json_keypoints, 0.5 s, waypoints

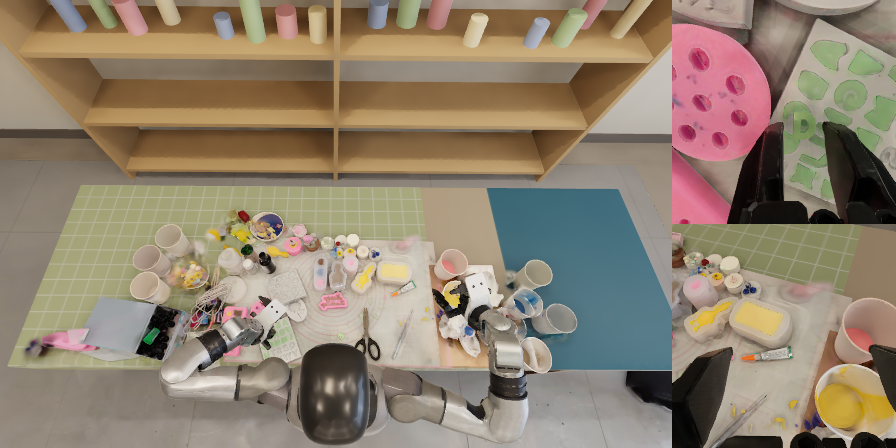R 232 -279 210, 73 31 -61, 35 -93 -5, 81. L 152 191 21, 18 -18 -97, -68 -73 1, 21. Camera -11 6 1024, 45 0 -89, 1 -100 1
{"right": {"points": [145.0, -315.8, 283.2, 214.6, -231.7, 212.1, 250.2, -326.5, 207.2]}, "left": {"points": [130.9, 212.4, 136.8, 138.3, 175.9, 20.8, 166.5, 206.2, 20.5]}}

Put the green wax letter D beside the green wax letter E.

{"right": {"points": [145.0, -315.6, 283.3, 214.5, -231.5, 212.2, 250.3, -326.2, 207.3]}, "left": {"points": [131.1, 213.0, 136.7, 143.8, 182.1, 20.8, 160.9, 200.0, 20.5]}}
